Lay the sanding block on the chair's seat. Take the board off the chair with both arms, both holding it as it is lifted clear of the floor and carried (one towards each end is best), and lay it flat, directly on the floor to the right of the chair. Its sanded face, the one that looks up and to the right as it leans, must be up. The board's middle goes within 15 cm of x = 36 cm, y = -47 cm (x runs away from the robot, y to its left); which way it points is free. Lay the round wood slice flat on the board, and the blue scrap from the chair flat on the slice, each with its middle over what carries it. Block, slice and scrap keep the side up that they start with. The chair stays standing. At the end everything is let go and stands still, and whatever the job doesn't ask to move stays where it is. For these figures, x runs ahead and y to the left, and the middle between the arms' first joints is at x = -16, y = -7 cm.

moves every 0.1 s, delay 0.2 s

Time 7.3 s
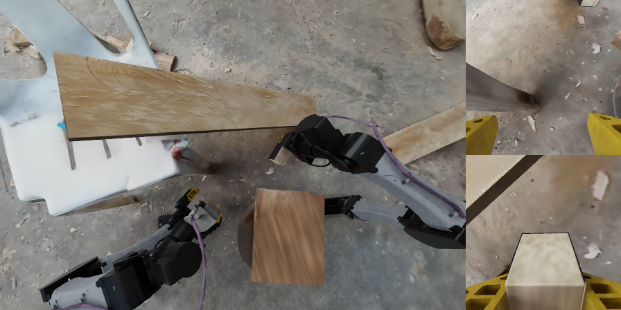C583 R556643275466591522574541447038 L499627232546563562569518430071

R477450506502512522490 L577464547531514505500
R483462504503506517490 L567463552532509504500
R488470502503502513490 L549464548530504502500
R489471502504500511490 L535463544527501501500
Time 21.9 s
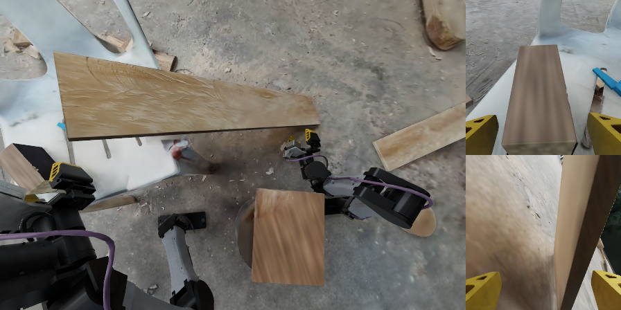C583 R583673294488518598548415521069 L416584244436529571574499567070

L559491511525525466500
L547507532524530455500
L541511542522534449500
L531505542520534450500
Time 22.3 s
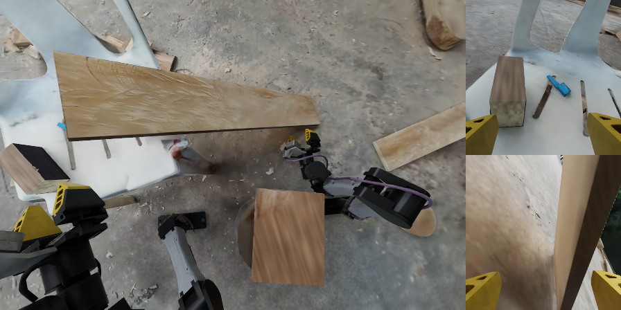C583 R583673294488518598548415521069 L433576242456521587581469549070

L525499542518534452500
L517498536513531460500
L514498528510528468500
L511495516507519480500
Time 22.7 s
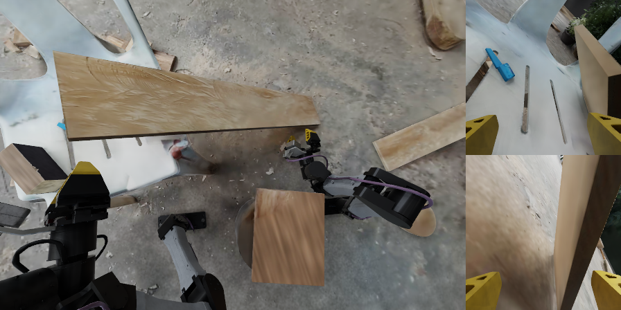C583 R583673294488518598548415521069 L439580255491517598566427518070

L510497507504513488500
L508499503502508493500
L505501501501505495500
L502502501500503497500
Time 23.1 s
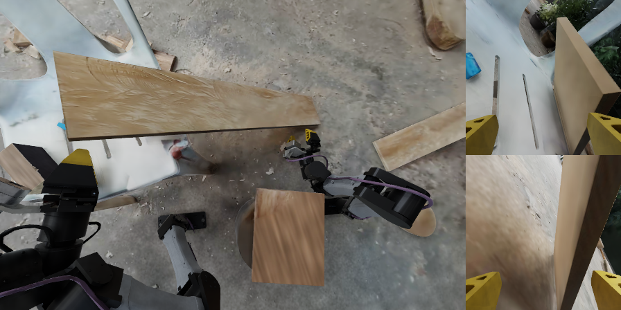C583 R583673294488518598548415521069 L441578258508511599556418505070

L501502501500502497500
hold
L500502501
L499502500
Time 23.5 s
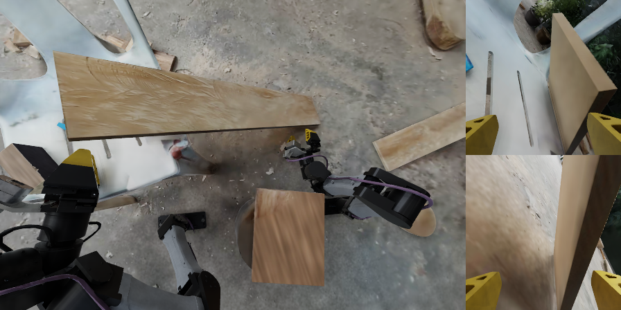C583 R583673294488518598548415521069 L442578258510510599554416503070

L499502500
L499502500
L499502501
L499502500
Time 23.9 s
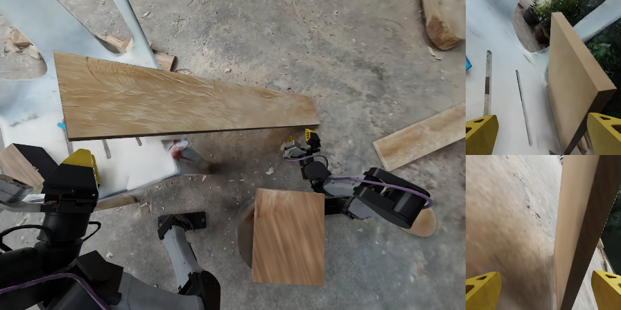C583 R583673294488518598548415521069 L442578258511509599554416502070

L499502500
L499502501
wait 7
R503496502501499502493 L506495497497498500500
R506492503501499503493 L513489493495495501500
R510486506502498505495 L522478496493492501500
R512479508503499507500 L528469499493491503500
R509483507503499505500 L518474499495491504500
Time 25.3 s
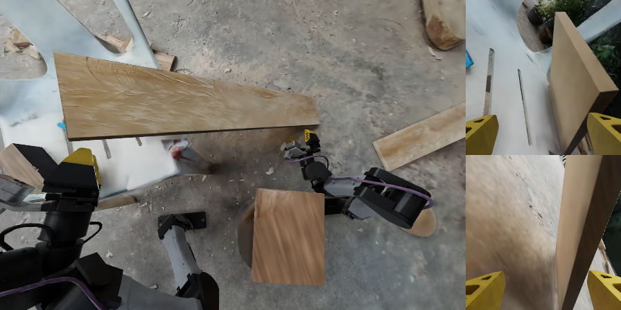C583 R584672294486518597549416522063 L444576258508514599553416507070

R504489511502498504500 L503486505495487502500
R501496515501498502500 L493498513494485500500
R500498520 L495500519495489500500
R496498521 L491496518499490501500
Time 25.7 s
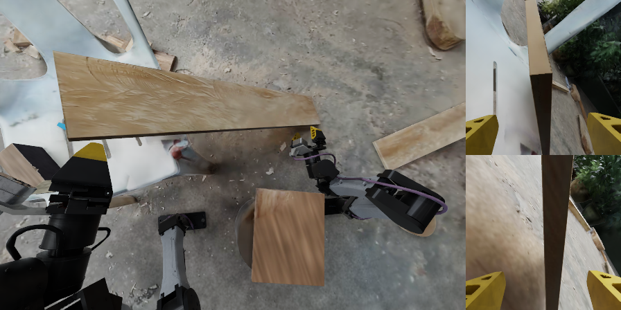C583 R587668296485515598553418521063 L453571261506520598556418513070

R494501519 L489492512502491501500
R496503516 L492487508505494501500
R497504513 L497484507506497502500
R498504510 L499484505506499502500
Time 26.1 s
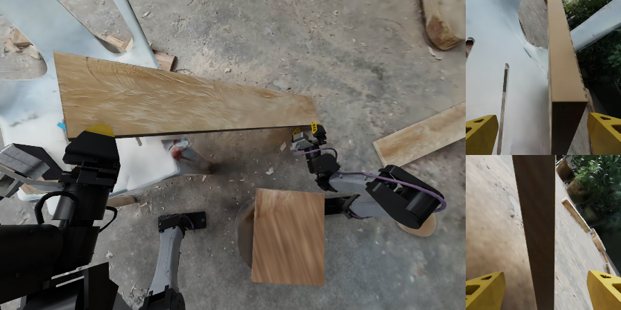C583 R587667302485514598555419520063 L451575267499527596554419523070

R498504509 L500486506506499501500
R499504510 L501486506506500501500
R499504512 L502486507506500501500
R499504513 L501487508506500501500
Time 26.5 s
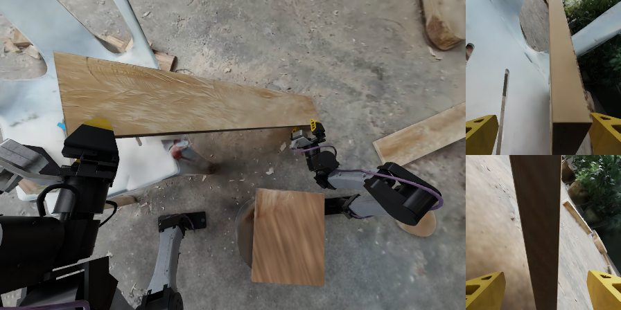C583 R586668303484514598555419520063 L450574269498526597554419523070

R499504510 L501488506505500501500
R500504507 L501488503505500501500
R501505505 L502486501506500501500
R501504505 L502486500506501501500
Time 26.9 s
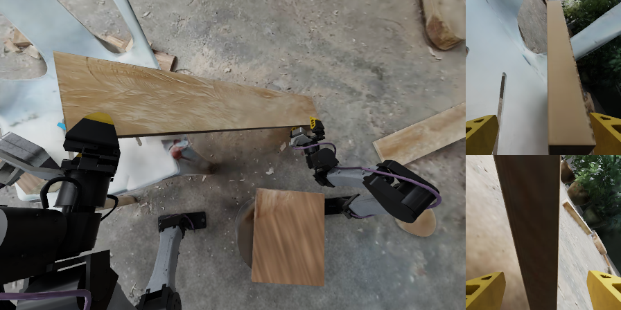C583 R585668305484513598555419520063 L450575271497526596554419523070

R501504505 L502486500505501500500
R501504505 L502487500505501500500
R501503504 L502487499505501500500
R500502502 L501488498504500501500
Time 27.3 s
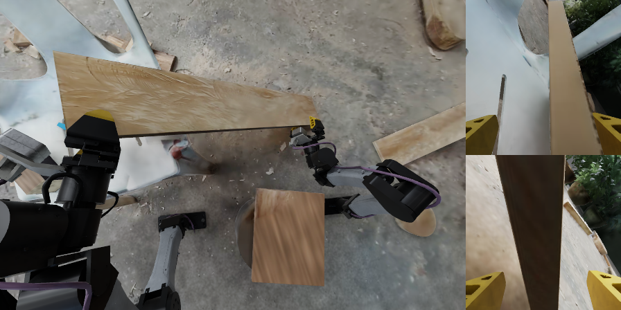C583 R586668306484514598554419520063 L450575272497526597554419523070

L501490497503500501500
L501492497
L501495498
L501498498
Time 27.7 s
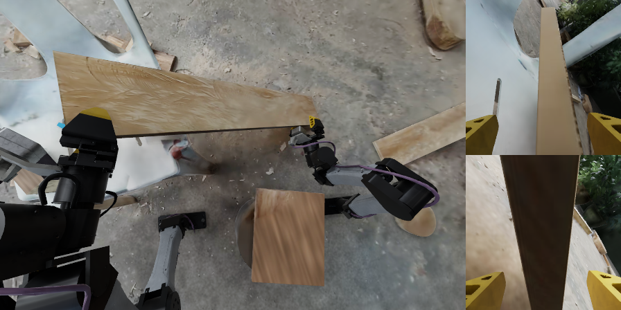C583 R586669307484514598554418520063 L450572272497523597554419521070

hold
hold
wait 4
L500502500
L500502500
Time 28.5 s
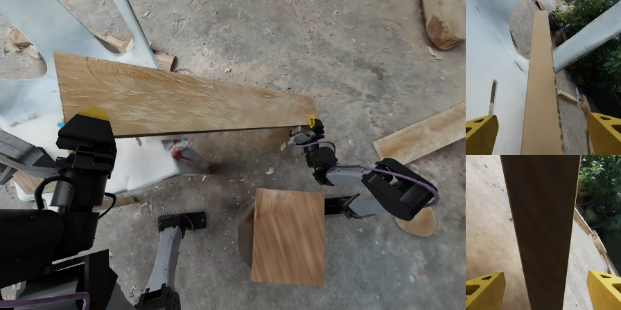C583 R586669307484514598554418520063 L450571272497522598555419520070

R500500500500500501460 L500502500499501500460
R500500500500500501460 L500502500499500500460
R500500500500500501464 L500502500500500500460
R500500500500500501484 L500501500500500500477
R500500500500500501492 L499501501500500500486
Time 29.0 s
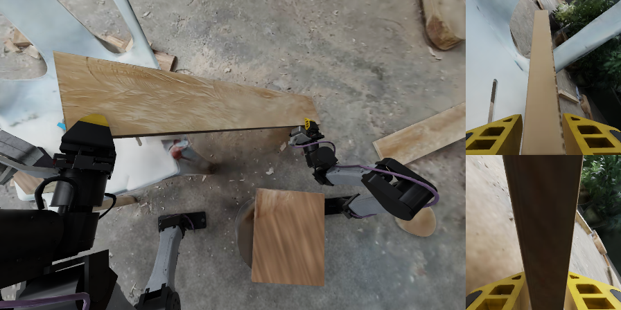C583 R586669307485514598554418520016 L450572272497522598555419520022

R500500500500500500492 L499503500499500500492
R500500500500500500492 L499503500499500500493
L500503501499500500493
L500503501
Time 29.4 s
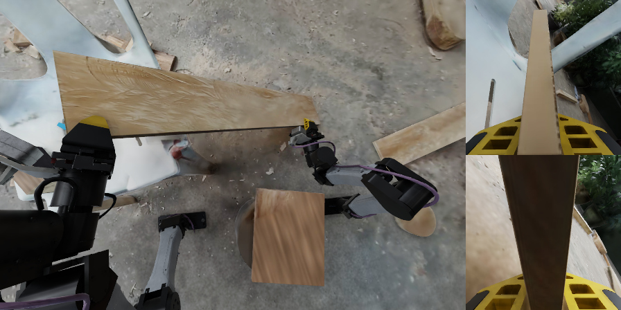C583 R586669307485514598554418520016 L450571272498521598554418519016

L499503501
L499503500
L500503501
L500503501
L500503501
L499503500
L500502501
L500503501
L500502500
L499502500
L500502500
L500502501
L500502501
L500502500
L500502500
L500502500
L500502500
L500502501
R503483504 L504486501
R507467507 L507471501499499500490
R529462516500498498490 L526469502500498499490
R549459524501497497490 L545471503504497498490
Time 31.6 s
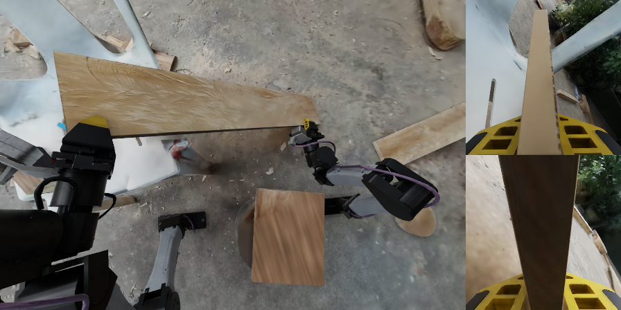C583 R586668307483517597553418523016 L450571272496525597553418523016

R567464530505497497490 L559485504506497497490
R571468530507497497490 L563491502507497497490
R569469530509496498490 L562494503508498497490
R568468530509495498490 L561494505509498497490
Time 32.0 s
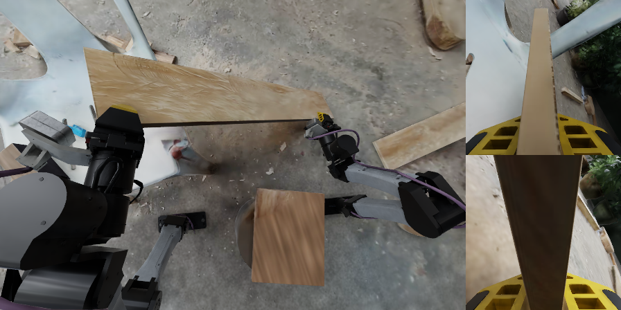C583 R605666314481526595547418532016 L467573277493532594548418532016

R568467532509495498490 L561495508509498496490
R568466535509494498490 L561495509508497496490
R565467537509493498490 L561495509508497496490
R564469536509493498490 L562496509507496496490
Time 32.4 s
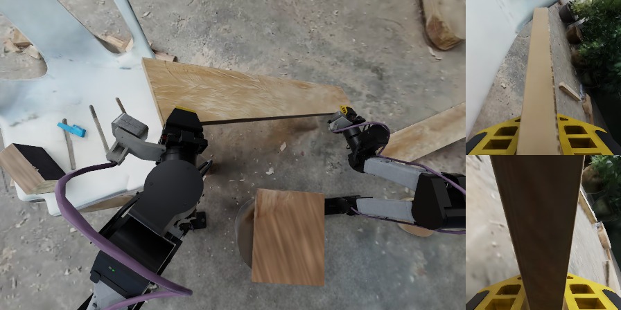C583 R629666322481528594542416534016 L488580281491532594542416533016

R564471533507493497490 L559503510506497495490
R564471530507493496490 L556509510505497494490
R557474520505495493490 L540526512504499491490
R550478511504496491490 L526540514502501488490
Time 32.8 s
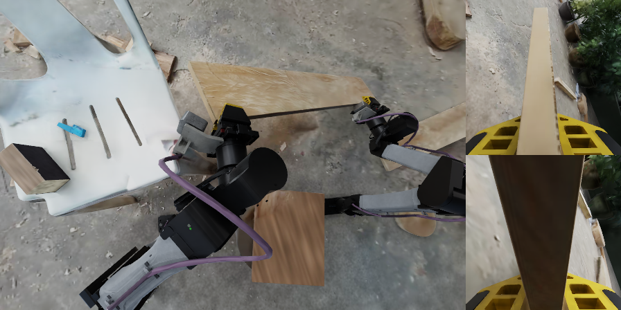C583 R654666332479529593536413535016 L509588286490532594537413534016

R541480502502498489490 L513552516501502486490
R534480500502498489490 L507555518501503486490
R530477500503499489490 L507554518502504486490
R528474502504499489490 L508552519503504486490
